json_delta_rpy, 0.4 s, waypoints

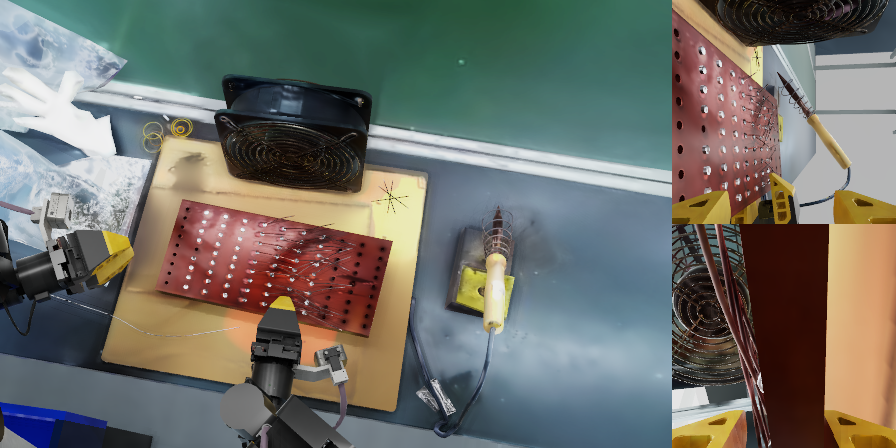R 306 14 58, 99 4 -16, -16 5 -99, 27. L 336 242 127, 53 -84 -15, 2 -16 99, 39. Camera 95 -97 1102, 32 6 -95, 17 -99 0

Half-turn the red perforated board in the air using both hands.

{"right": {"position": {"x": -0.3, "y": -3.9, "z": -20.0}, "rotation": {"roll": -3.8, "pitch": 1.8, "yaw": -0.6}, "grip": 0.35}, "left": {"position": {"x": 0.1, "y": 0.0, "z": 0.0}, "rotation": {"roll": 0.0, "pitch": 0.1, "yaw": 0.0}}}
